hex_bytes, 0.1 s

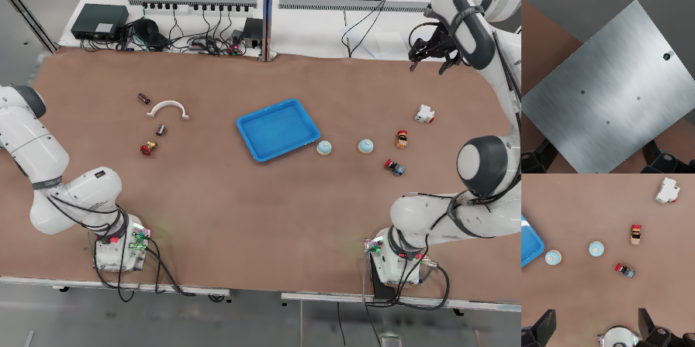R 528 708 719, -2 99 -12, 99 0 -13, 83. L -1112 1164 789, -1 100 2, -57 -2 82, 84. Camera 1182, 0 89 45, 100 0 0

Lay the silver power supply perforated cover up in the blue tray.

800800800800800800019800800800806807800000
